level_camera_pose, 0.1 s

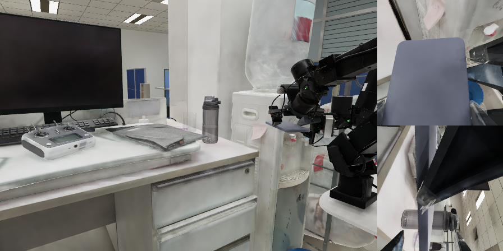R 366 154 784, -100 2 -6, -2 -100 0, 49. L 322 153 732, -5 67 74, 100 1 7, 79. Camera 278, 0 21 98, 100 0 0
R591538446400502494498400500049 L580538433495567574600501507079

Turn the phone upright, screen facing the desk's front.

R589538445400502493498400500048 L580537433494567574600500507038
